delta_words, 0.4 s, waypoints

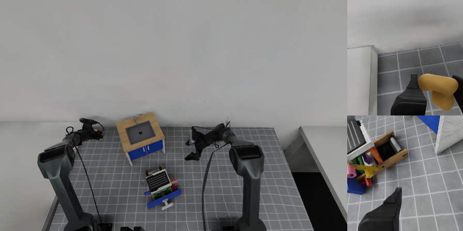R 76 873 463, -70 71 -11, 9 24 97, 98. L -462 916 608, 4 77 64, 98 10 -19, 48. Camera 965, 0 78 63, 100 0 0

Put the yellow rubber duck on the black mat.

R right 0 tipaway 0 open 1 L right 42 up 61 near 132 tipnear 10 ccw 9 tipright 23 close 5
